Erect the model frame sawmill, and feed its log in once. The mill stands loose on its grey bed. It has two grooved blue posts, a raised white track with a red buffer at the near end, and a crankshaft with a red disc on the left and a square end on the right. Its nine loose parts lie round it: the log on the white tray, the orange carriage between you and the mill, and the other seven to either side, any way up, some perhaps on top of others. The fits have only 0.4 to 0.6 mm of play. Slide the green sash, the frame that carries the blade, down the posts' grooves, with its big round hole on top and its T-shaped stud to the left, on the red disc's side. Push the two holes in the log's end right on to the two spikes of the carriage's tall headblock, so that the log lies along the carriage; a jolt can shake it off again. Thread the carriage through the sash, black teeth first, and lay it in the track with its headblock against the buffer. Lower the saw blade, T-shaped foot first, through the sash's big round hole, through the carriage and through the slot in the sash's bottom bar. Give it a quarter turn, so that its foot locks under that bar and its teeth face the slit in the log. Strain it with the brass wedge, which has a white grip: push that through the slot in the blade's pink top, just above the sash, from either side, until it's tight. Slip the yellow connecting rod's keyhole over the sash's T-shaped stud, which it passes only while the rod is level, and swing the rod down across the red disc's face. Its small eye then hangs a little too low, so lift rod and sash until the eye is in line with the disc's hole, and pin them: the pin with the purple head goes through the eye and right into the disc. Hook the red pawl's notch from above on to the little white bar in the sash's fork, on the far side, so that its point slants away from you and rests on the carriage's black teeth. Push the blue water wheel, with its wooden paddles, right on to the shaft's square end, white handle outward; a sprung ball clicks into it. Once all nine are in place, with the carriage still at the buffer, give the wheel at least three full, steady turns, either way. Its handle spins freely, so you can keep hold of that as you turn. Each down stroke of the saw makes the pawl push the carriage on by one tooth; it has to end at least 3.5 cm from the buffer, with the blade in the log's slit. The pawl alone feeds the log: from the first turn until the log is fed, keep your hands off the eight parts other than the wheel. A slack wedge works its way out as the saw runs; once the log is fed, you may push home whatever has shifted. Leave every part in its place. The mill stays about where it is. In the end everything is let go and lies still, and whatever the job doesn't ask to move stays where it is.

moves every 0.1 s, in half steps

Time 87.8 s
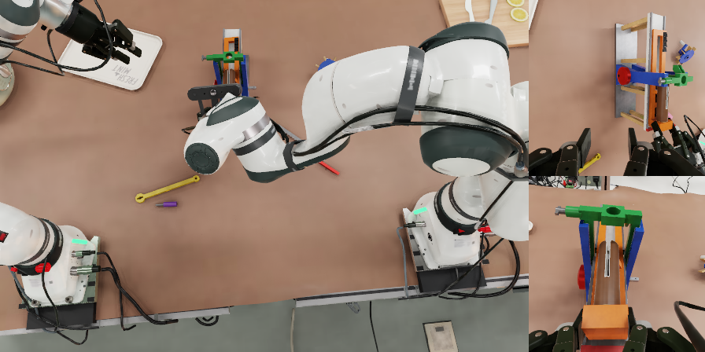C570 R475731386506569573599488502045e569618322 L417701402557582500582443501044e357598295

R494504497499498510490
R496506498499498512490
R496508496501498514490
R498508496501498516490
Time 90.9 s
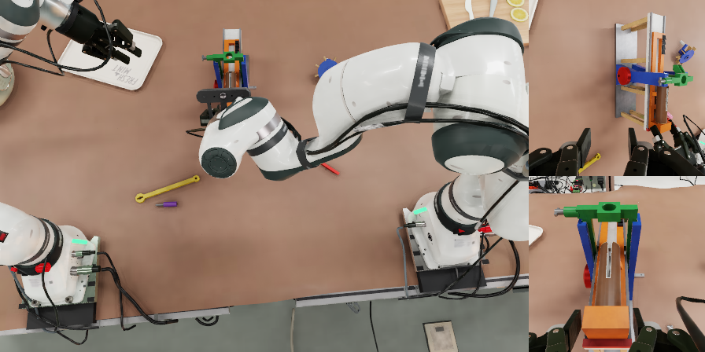C570 R475731384498568573600499504059e572615321 L417701402557582500582443501044e357598295

R500504500
R500504500
R500504500
hold
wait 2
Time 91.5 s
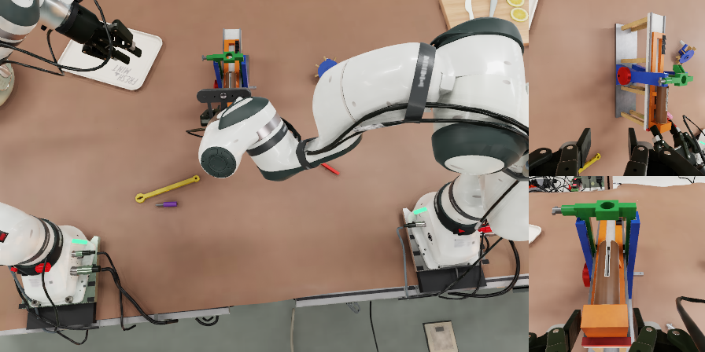C570 R476732384498569572600499503059e572615321 L417701402557582500582443501044e357598295

hold
R499482494 L502500500
R499462486
R500440478
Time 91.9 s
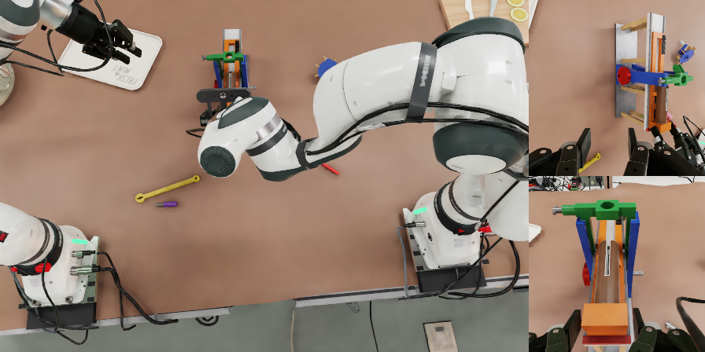C570 R475730383499569572600499503059e573614321 L417701402557582500582443501044e357598295

R502420472
R509412471494494497500
R519412470487488493500
R536424475477482488500
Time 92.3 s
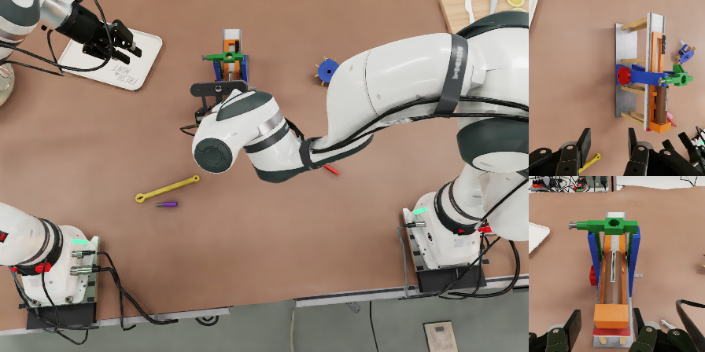C570 R475719379498573569600497506059e579610321 L417701402557582500582443501044e357598295

R558436479471476485500
R577454487467474483500
R589470488465472485500
R597490491465470485500
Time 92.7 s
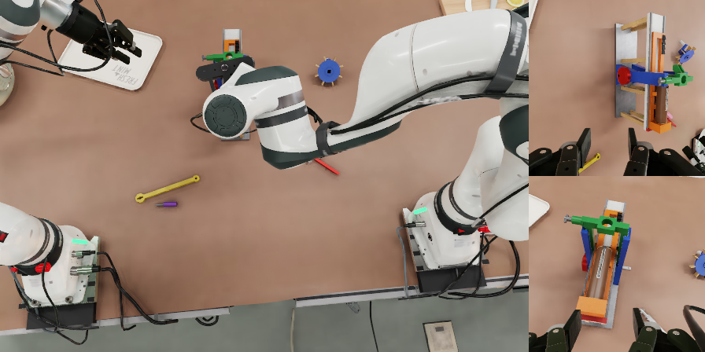C570 R482712377498582557598490518059e590605322 L417701402557582500582443501044e357598295

R601504491463470485500
R601522491463470487500
R599532495463470487500
R597544497465470487500
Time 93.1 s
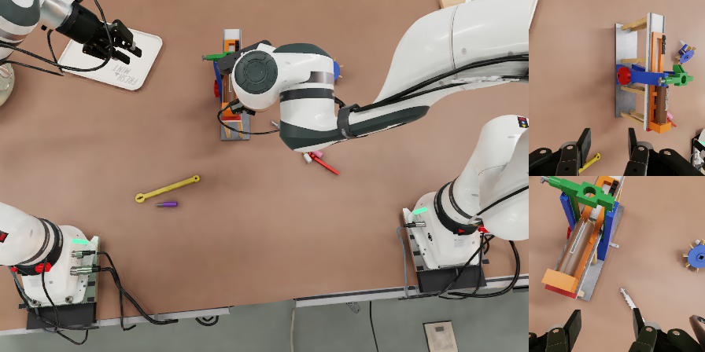C570 R497714377499593537592486537059e601602322 L417701402557582500582443501044e357598295

R593550496465472487500
R587558496465472487500
R583562497465472485500
R578568499465472485500
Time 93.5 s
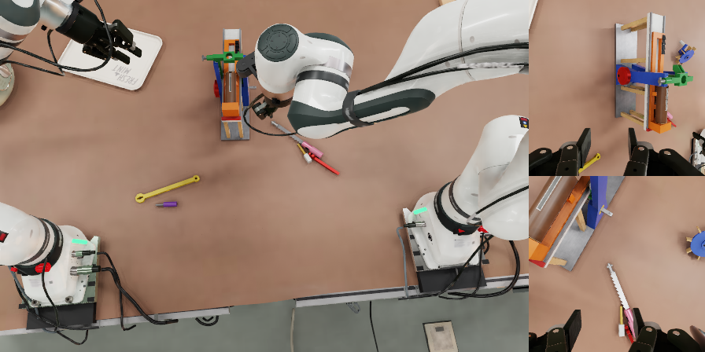C570 R508721377503598520585487551059e605601324 L417701402557582500582443501044e357598295

R574572499465472485500
R552556501477480490500
R548562500477482486500
R546568498475480484500
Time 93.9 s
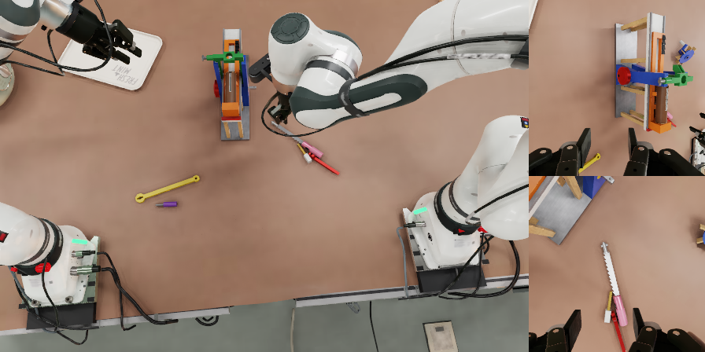C570 R517730376507600506577491563059e604601325 L417701402557582500582443501044e357598295

R536556499479484486500
R536560505479484486500
R532556507479486486500
R530552507479486486500
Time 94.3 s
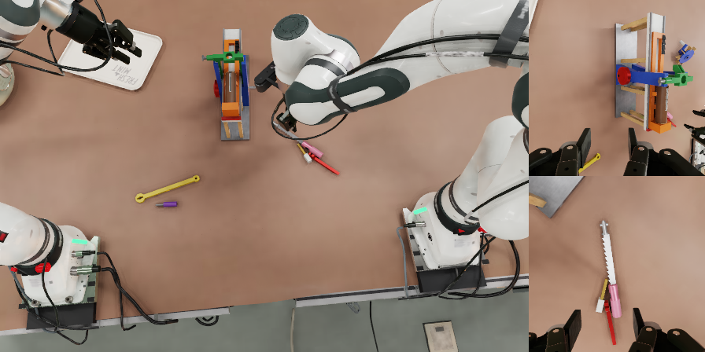C570 R524739375513599493569496572059e598603328 L417701402557582500582443501044e357598295

R519540510485490489500
R513536511489490489500
R509532509491492489500
R507530507491492491500
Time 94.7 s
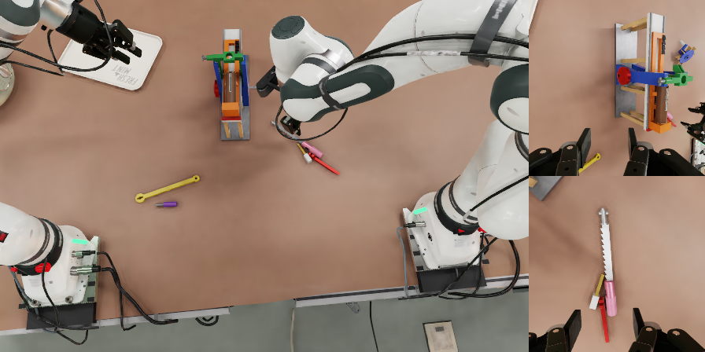C570 R526743375517598488565498576059e594605329 L417701402557582500582443501044e357598295

R507526507491494491500
R507526507491496491500
R507524507493496491500
R505524507493496491500
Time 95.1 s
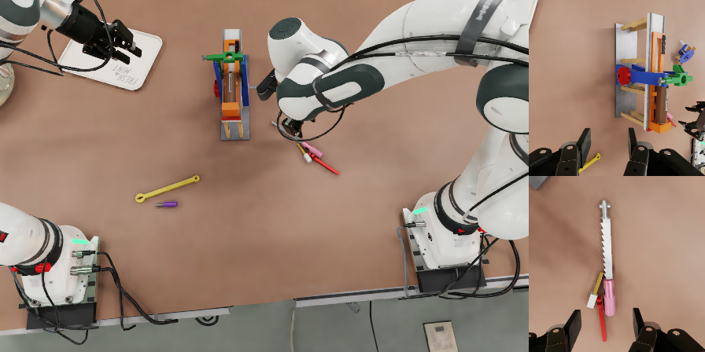C570 R528747374519597485563500578059e590606331 L417701402557582500582443501044e357598295

R505522507493496491500
R503516506495498493500
R501512508496500496500
R499506508
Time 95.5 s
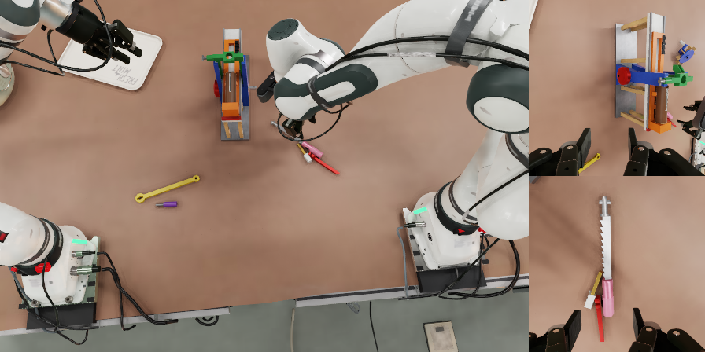C570 R528749374521596483561501579059e588607332 L417701402557582500582443501044e357598295

R499504506
R499504506
R500504504
R500504504
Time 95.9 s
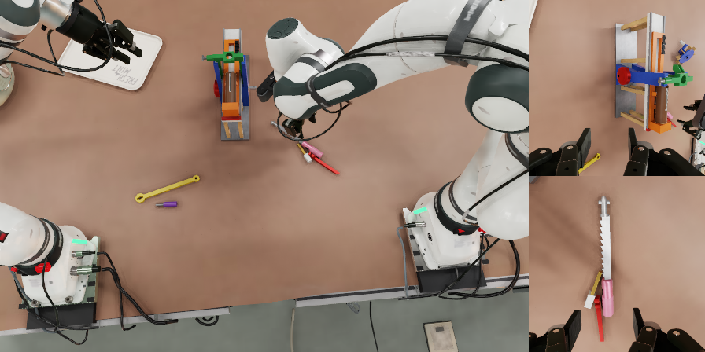C570 R528749375522596482561501579059e588608332 L417701402557582500582443501044e357598295

R500504504
R500504504
hold
hold
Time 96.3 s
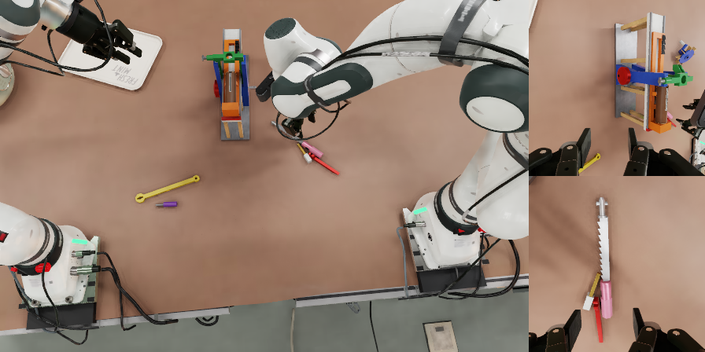C570 R528750375523596482562500579059e586608332 L417701402557582500582443501044e357598295

hold
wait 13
R487520515511500511500
R475544530522502522500
R480544526520502522500
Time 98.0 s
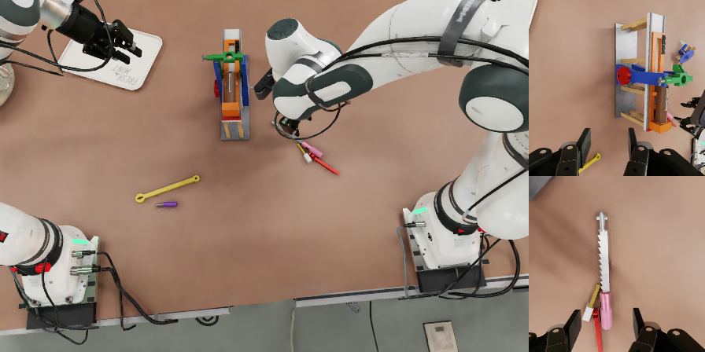C570 R526751377518597485562500579059e586608332 L417701402557582500582443501044e357598295

R488560521520502524500
R490566517520502524500
R488566519518502524500
R495562510513500515500
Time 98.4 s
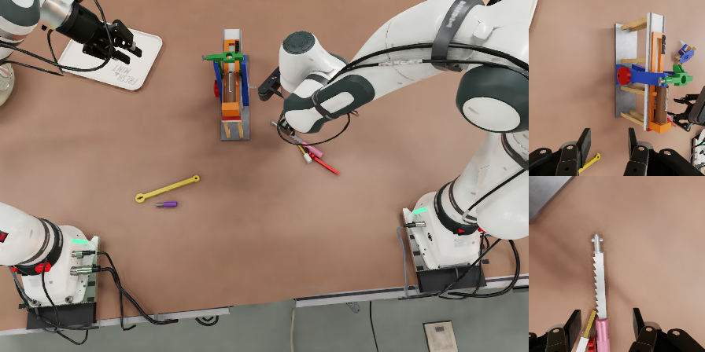C570 R523758381505600496564500577059e585609333 L417701402557582500582443501044e357598295

R500558504507498507500
R502552502
R500546502
R500542502
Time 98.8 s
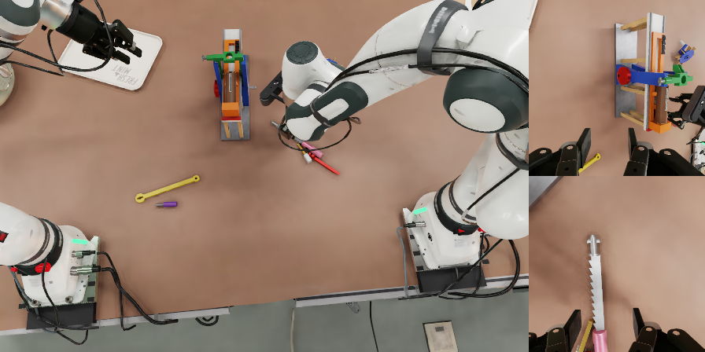C570 R523764381504600497564500577059e582611334 L417701402557582500582443501044e357598295

R500532502
R498530504
R498530504
R498526504
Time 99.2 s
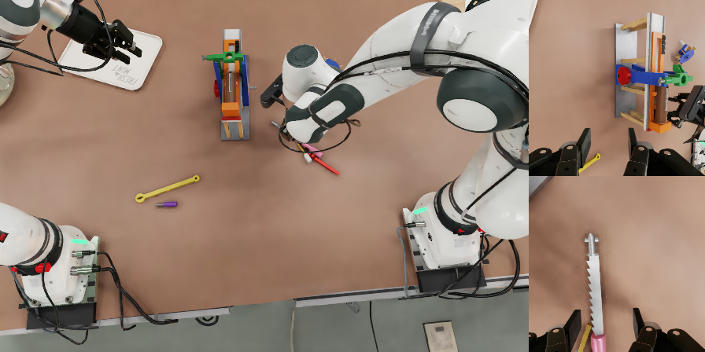C570 R523766381504600497564500577059e580612334 L417701402557582500582443501044e357598295

R498526504
R498526504
R496526504
R496526504
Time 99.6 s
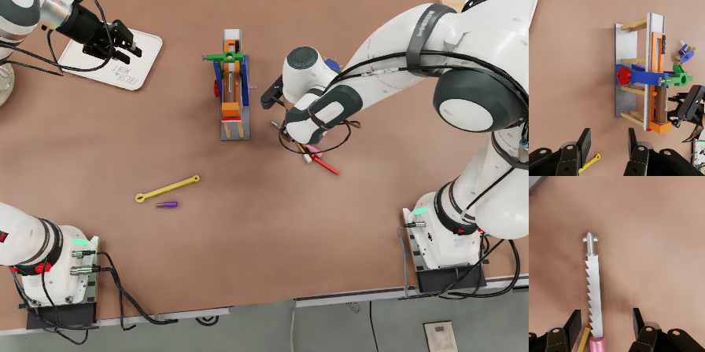C570 R524768381504600497564500577059e579613335 L417701402557582500582443501044e357598295

R496524504
R496520504
R495518506
R495516506
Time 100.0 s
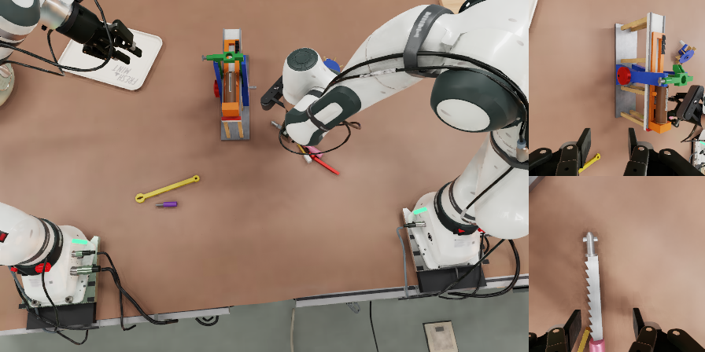C570 R523769381503600498564500577059e579613335 L417701402557582500582443501044e357598295

R496514504
R498512504
R498506502
hold
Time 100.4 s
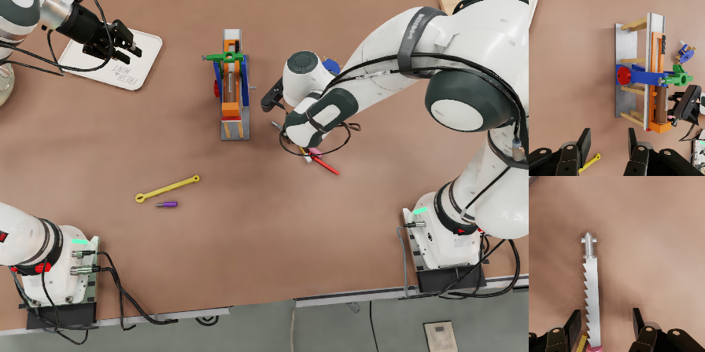C570 R523771381503600498563499578059e577614336 L417701402557582500582443501044e357598295

R498498502
R498496500
hold
hold
hold
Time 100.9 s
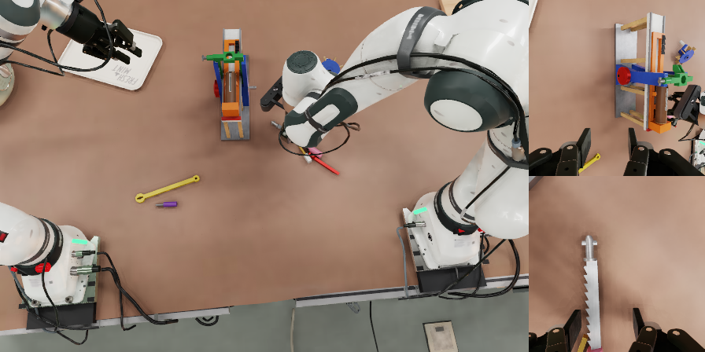C570 R523771382503600499563499578059e577614336 L417701402557582500582443501044e357598295

R502498498498500500460
R502498498498500500460
R502498498498500500460
R502498498500500500460
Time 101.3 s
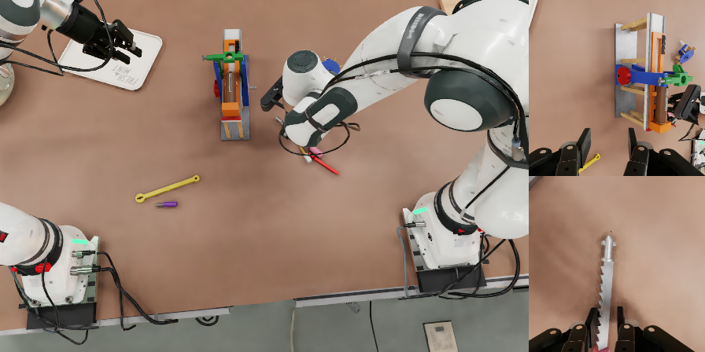C570 R523771382502600498563500578022e577614336 L417701402557582500582443501044e357598295

R500498498500500500475
R502498498500500500482
hold
hold
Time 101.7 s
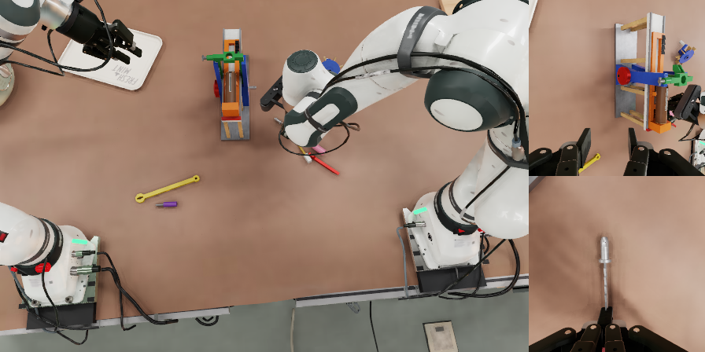C570 R523771382502600498563500578003e577614336 L417701402557582500582443501044e357598295

hold
hold
hold
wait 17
R500486500 L527490508504508502494
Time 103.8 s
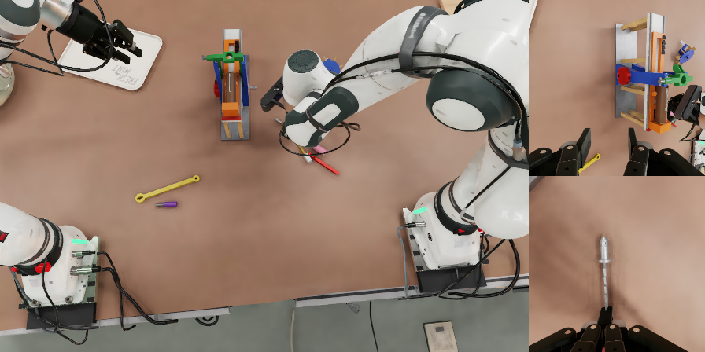C570 R523770381502600498563500578002e578614336 L417701402557582500582443501044e357598295

R500470500 L553478517505518507494
R502460500 L570470522507526509495
R508452499498502498498 L582466523507530513500
R518450498498506498498 L582468521505534516500
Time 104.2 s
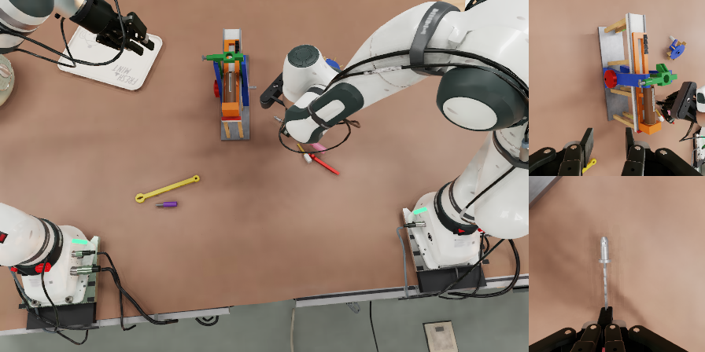C570 R523765381502600496563502578002e581612335 L428696405555583499583445490038e360598298

R522454496498508498498 L577468519504532518500
R531460491496514498498 L577468517504532518500
R535464487494516497498 L577466515504530518500
R537468485494518495498 L573468511504530518500
